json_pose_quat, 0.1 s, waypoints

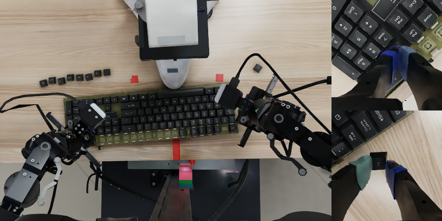R 213 -162 62, 23 14 -96, 89 -44 14, 15. L 154 211 40, 19 -19 -96, -71 -70 -1, 0. Camera 147 -7 853, 7 4 -100, -1 -100 -4
{"right": {"position": [0.213, -0.162, 0.062], "rotation": [0.000, 0.838, 0.529, 0.135], "gripper": 0.015}, "left": {"position": [0.154, 0.211, 0.040], "rotation": [0.050, 0.914, -0.383, 0.127], "gripper": 0.000}}

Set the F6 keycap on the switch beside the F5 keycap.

{"right": {"position": [0.197, -0.136, 0.060], "rotation": [-0.002, 0.816, 0.561, 0.140], "gripper": 0.011}, "left": {"rotation": [0.049, 0.913, -0.385, 0.126]}}
